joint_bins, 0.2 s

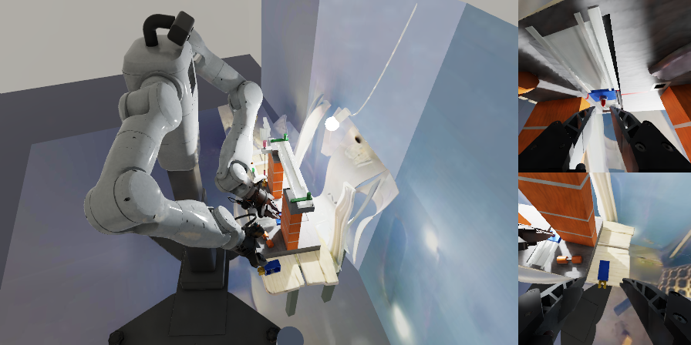R joints -71 -2 10 -118 70 3 -17, 270 -305 131, 51 21 -84, 39 -92 1, 60. L joints 40 -88 33 -80 79 27 -71, 342 -78 65, 70 -5 -72, 7 100 -1, 22. Camera 272 -894 1058, -1 73 -69, 100 1 0

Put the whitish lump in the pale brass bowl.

128 128 128 128 128 128 128 194 125 130 130 115 131 131 117 74
